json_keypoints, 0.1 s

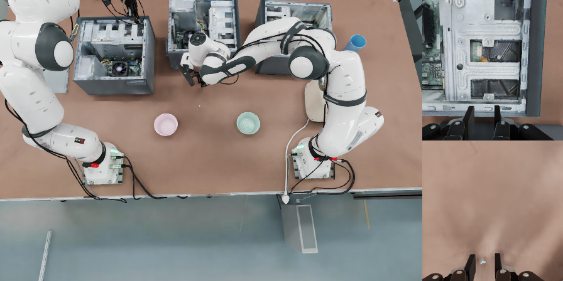R 395 26 14, -1 0 -100, 86 51 -1, 26. L 630 330 229, 0 0 -100, 100 1 0, 26. Camera -237 2 1144, 26 -2 -97, -3 -100 1
{"right": {"points": [396.1, 26.6, 134.2, 375.3, 14.7, 14.4, 414.8, 38.2, 14.0]}, "left": {"points": [631.0, 330.3, 349.5, 653.7, 329.9, 229.4, 607.2, 329.6, 229.6]}}

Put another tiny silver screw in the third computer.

{"right": {"points": [392.7, 25.2, 133.9, 372.4, 13.6, 13.9, 412.2, 36.9, 13.8]}, "left": {"points": [630.8, 330.3, 349.3, 653.5, 329.9, 229.3, 607.4, 329.6, 229.4]}}
